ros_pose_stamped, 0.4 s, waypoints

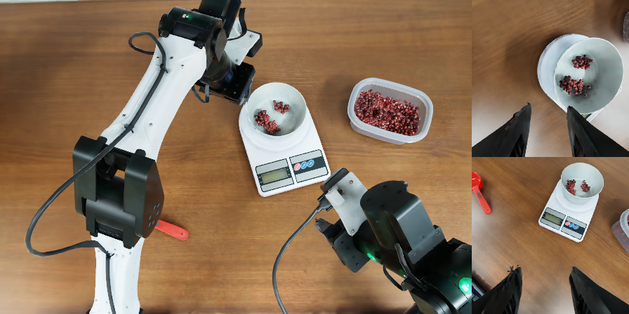R 184 -107 193, 48 39 -79, 65 -76 3, 45. L 437 45 133, 10 -28 -95, -46 -86 21, 40. Camera 31 35 904, 34 1 -94, -1 -100 -2
right_pose: {position: {x: 0.1840, y: -0.1068, z: 0.1934}, orientation: {x: -0.885, y: -0.334, z: -0.308, w: 0.102}}
right_gripper: {position: 0.0448}
left_pose: {position: {x: 0.4374, y: 0.0445, z: 0.1328}, orientation: {x: 0.962, y: -0.227, z: 0.082, w: 0.127}}
left_gripper: {position: 0.0402}

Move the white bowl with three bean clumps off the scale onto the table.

right_pose: {position: {x: 0.1819, y: -0.1040, z: 0.1940}, orientation: {x: -0.886, y: -0.325, z: -0.309, w: 0.115}}
right_gripper: {position: 0.0456}
left_pose: {position: {x: 0.4390, y: 0.0433, z: 0.1318}, orientation: {x: 0.962, y: -0.229, z: 0.082, w: 0.127}}
left_gripper: {position: 0.0396}
